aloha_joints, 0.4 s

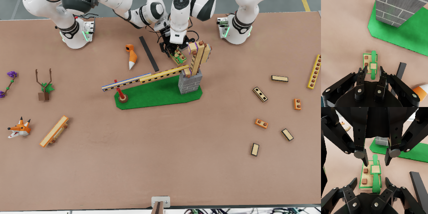R joints 44 47 46 -115 -109 121 131, 135 121 21, 59 38 -71, 53 -85 -1, 90. L joints 23 -35 -97 -145 -53 135 -64, 168 121 86, 0 0 -100, 54 -84 0, 47. Camera 867 30 1046, -34 -1 -94, 2 100 -2
[0.402, -0.619, -1.687, -2.529, -0.928, 2.354, -1.111, 0.52, 0.769, 0.818, 0.802, -2.015, -1.903, 2.119, 2.291, 1.00]

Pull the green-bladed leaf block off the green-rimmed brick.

[0.402, -0.619, -1.686, -2.529, -0.928, 2.354, -1.111, 0.52, 0.773, 0.833, 0.793, -1.999, -1.909, 2.122, 2.274, 1.00]
